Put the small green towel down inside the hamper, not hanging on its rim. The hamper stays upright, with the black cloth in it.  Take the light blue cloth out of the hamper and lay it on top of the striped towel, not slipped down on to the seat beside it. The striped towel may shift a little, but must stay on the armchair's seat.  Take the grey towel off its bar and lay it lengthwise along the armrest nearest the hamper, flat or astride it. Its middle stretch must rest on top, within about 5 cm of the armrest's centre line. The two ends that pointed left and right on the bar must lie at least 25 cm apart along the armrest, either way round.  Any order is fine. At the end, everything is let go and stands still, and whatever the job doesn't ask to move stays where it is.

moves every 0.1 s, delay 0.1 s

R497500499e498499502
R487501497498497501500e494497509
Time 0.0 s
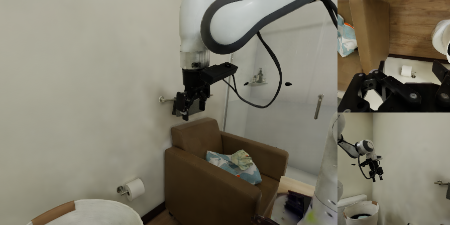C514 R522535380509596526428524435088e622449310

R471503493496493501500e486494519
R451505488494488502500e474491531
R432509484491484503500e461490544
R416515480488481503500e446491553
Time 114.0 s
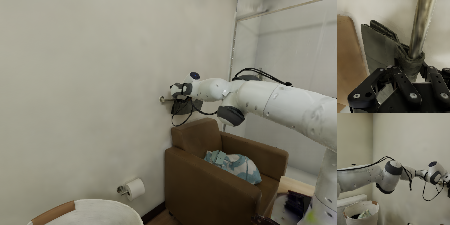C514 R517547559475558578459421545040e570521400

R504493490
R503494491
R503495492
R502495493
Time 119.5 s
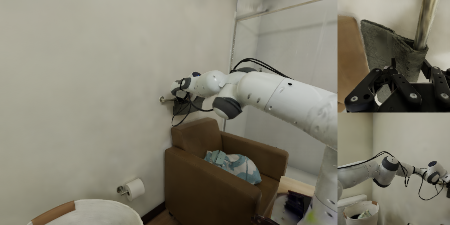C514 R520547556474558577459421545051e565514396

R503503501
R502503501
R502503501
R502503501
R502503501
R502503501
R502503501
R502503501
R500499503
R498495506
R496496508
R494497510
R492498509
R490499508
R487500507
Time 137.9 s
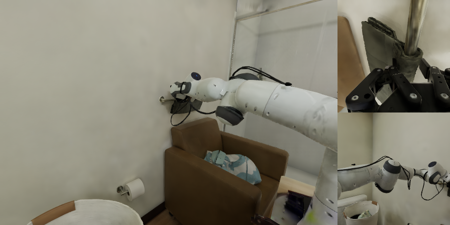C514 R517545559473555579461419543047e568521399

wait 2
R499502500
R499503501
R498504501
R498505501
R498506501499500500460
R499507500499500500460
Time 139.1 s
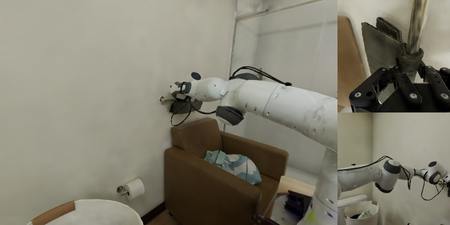C514 R517546559474556579460419544034e568520399

R498503501501501500466
R498503501
R498503501
R498503501
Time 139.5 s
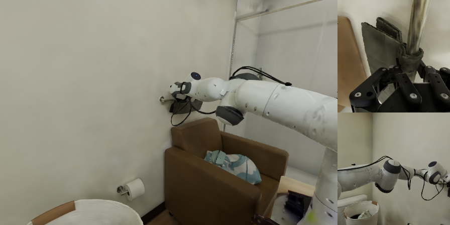C514 R517546559474556579461419544034e568521399

R498503501
R498503501
R498503500
R498503500
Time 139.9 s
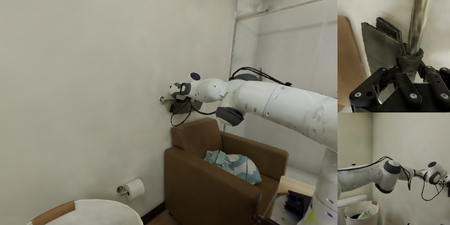C514 R517546559475555580461419543034e569521399

R499503500
R499502500
R499502499
R499502499
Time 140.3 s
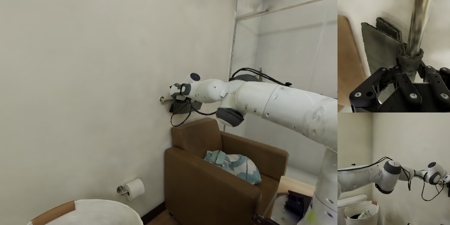C514 R517546559475554580461419543034e569522399

R499502499
R499502499
R499502499
R499502499
R499502499
R499502499
R500501499502499503490
R500501499505499505490
R500500500507499507490
R501500499509500508490
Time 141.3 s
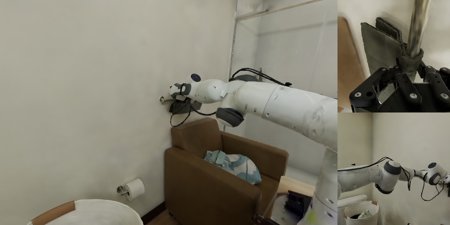C514 R517546559472551581463416540034e568522399

R501499499510500509490
R501499499510500509490
R501499499510500508490
R501499499509500508490
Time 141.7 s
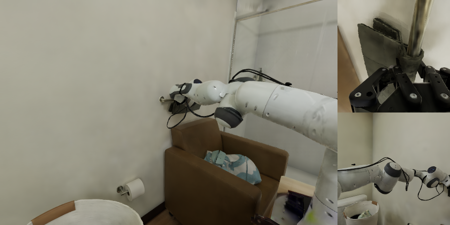C514 R517546559468540586471410531034e568524398

R501499499509500508490
R501498499509500509490
R500498500510500508490
R500499500511500508490
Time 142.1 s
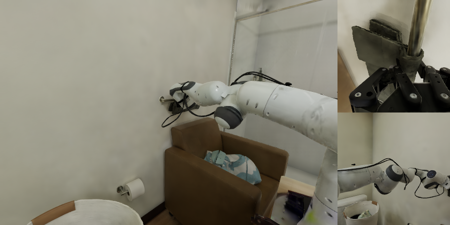C514 R517546559464529589480405523034e570528400

R501502499509500505490
R502506499506500503490
R502508498504500502490
R503510498
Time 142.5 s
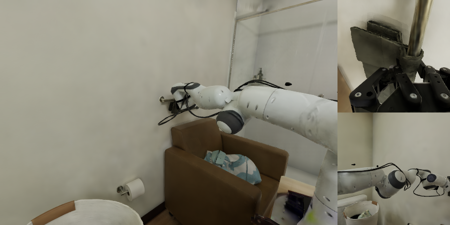C514 R517545559463523590484403518034e573533401

R503510498
R503510498
R503510498
R503510498
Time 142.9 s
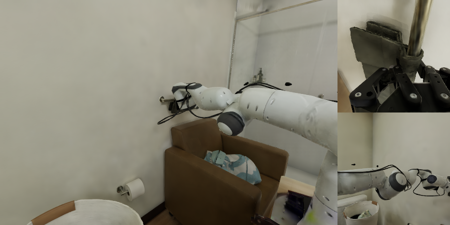C514 R517545559462522590485403517033e574535402

R503510498
R503510498
R503510498
R503510498
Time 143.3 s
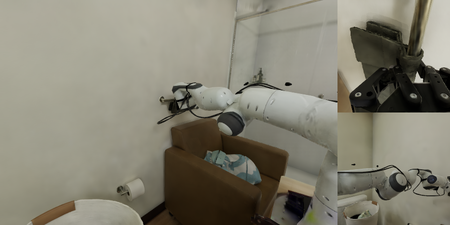C514 R517545559461521590485403517033e574535402

R503510498
R503510498
R503510498
R503510498
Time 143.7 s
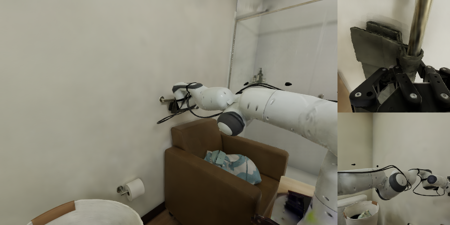C514 R517545559461521590485403516033e574535402

R503510498
R503511498499502498514
R503511498499502498507
R503511497497502496507
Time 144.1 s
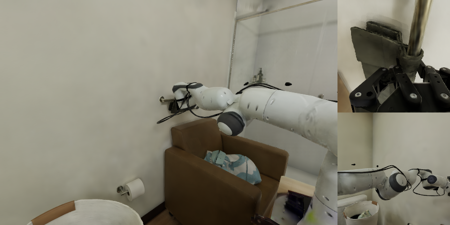C514 R517546559461521590485402517039e574535402

R504510497495502494500
R504508497493502492500
R505509496490502490500
R505509496489502490500
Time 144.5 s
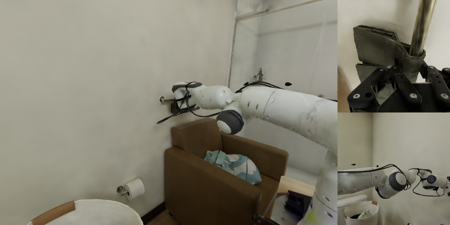C514 R517546559463524590482403518040e572532401

R506508495487501490500
R506508495487501490500
R507507494486501490500
R507507493486502491500
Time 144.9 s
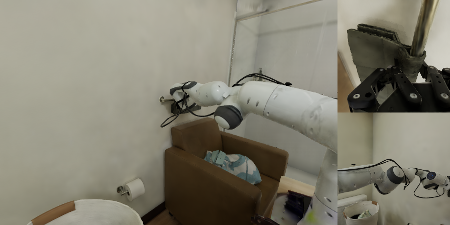C514 R517547559465533588474407525040e569526399

R508506493486502491500
R509505492486502491500
R509505492486502491500
R509504492486502491500
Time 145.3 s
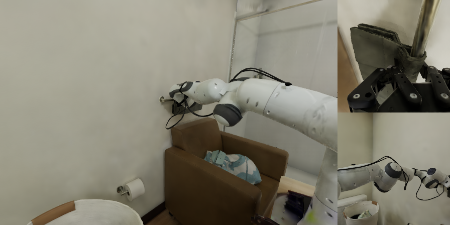C514 R517547559468543585466411532040e567522398

R510503492486503491500
R510503492489503494500
R510503493492503496500
R510503494494503497500
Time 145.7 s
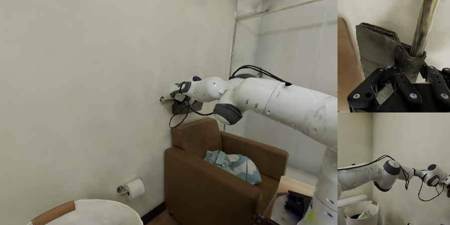C514 R517547558471550581462416538040e566520397

R510503494494503497500
R510503494494503498500
R510503495495502498500
R511504496496502499500
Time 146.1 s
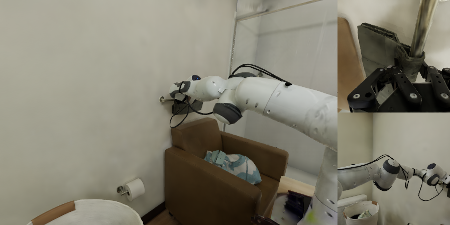C514 R516547557472553580461417540040e565518396

R512505499497502499500
R511505501
R511506502
R510506503
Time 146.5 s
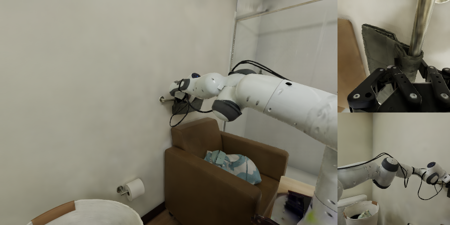C514 R517547556472555579461419543040e564516395

R510506503
R510506504
R510506504
R510506504
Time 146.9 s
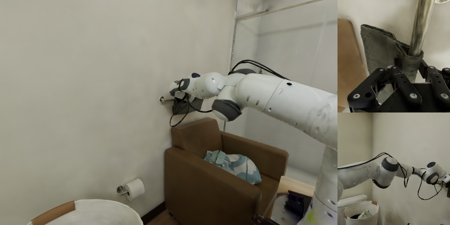C514 R517547556472555579461419543040e564515395

R510506504
R506504502500501499460
R503502501500501499460
R503503501500501499462
R504505501500501499464
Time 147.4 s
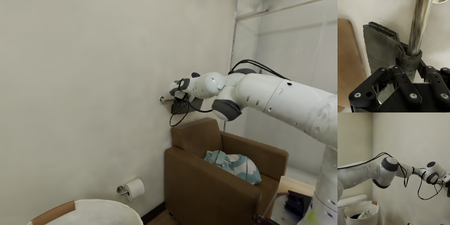C514 R517546556473555579461419543036e564515395

R503501500500501500464
R503498500500501500464
R504497499502501502490
R505496498504501504490
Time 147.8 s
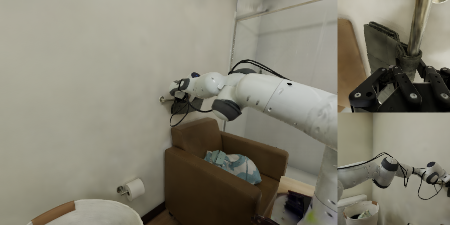C514 R517546556473555579461419543035e564515395

R505496498509501508490
R505496498513501511490
R506496498515500513490
R506497497516500513490
